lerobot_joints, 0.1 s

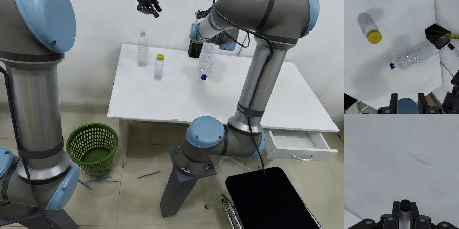R joints -107 -113 -106 10 115 -18, 693 -534 1003, 89 17 -42, 22 -97 7, 16. L joints -113 -112 -72 -68 51 -77, 530 -254 1085, -1 -66 -75, 75 -50 43, 29. Camera -332 0 1478, 58 -29 -76, -28 -95 15
{"right_j1.pos": -107.0, "right_j2.pos": -113.1, "right_j3.pos": -106.4, "right_j4.pos": 10.0, "right_j5.pos": 115.3, "right_j6.pos": -17.9, "right_grip.pos": 18, "left_j1.pos": -113.4, "left_j2.pos": -112.0, "left_j3.pos": -72.4, "left_j4.pos": -68.3, "left_j5.pos": 50.9, "left_j6.pos": -77.4, "left_grip.pos": 33}

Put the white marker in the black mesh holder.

{"right_j1.pos": -109.2, "right_j2.pos": -119.1, "right_j3.pos": -101.2, "right_j4.pos": 10.0, "right_j5.pos": 108.0, "right_j6.pos": -10.8, "right_grip.pos": 0, "left_j1.pos": -113.4, "left_j2.pos": -112.0, "left_j3.pos": -72.4, "left_j4.pos": -68.3, "left_j5.pos": 50.9, "left_j6.pos": -77.4, "left_grip.pos": 32}
